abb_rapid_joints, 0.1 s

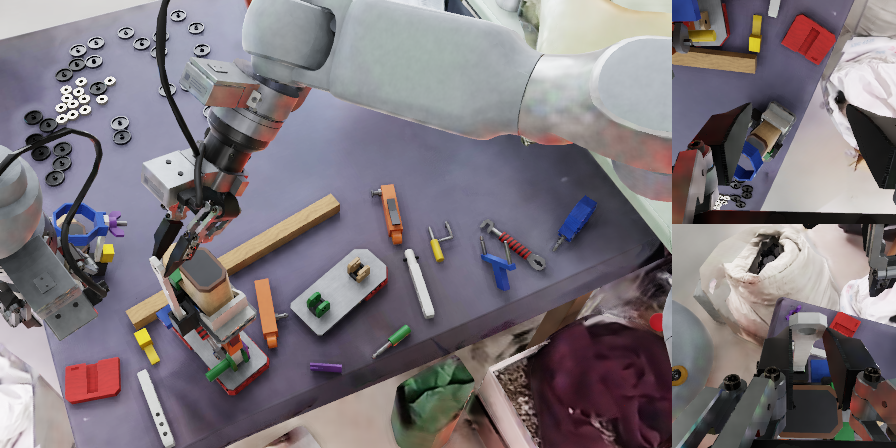R joints 40 69 -82 59 65 -4 -72, 545 65 348, -22 67 -71, 95 31 -1, 22. L joints -52 -58 93 -83 -1 -29 64, 587 195 271, 18 5 -98, -29 96 0, 64. Camera 107 52 1030, 50 -23 -84, -42 -91 0
T_ROB_R: MoveAbsJ [39.9,69.2,-81.6,59.1,64.7,-4.5,-72.1], vmax, fine, tool0;
T_ROB_R: g_MoveTo 21.7;
T_ROB_L: MoveAbsJ [-51.6,-58.0,93.4,-82.8,-1.4,-29.0,64.2], vmax, fine, tool0;
T_ROB_L: g_MoveTo 64.3;

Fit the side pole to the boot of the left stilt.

T_ROB_R: MoveAbsJ [39.6,69.3,-81.8,58.9,64.6,-4.3,-72.0], vmax, fine, tool0;
T_ROB_R: g_MoveTo 8.8;
T_ROB_L: g_MoveTo 63.4;
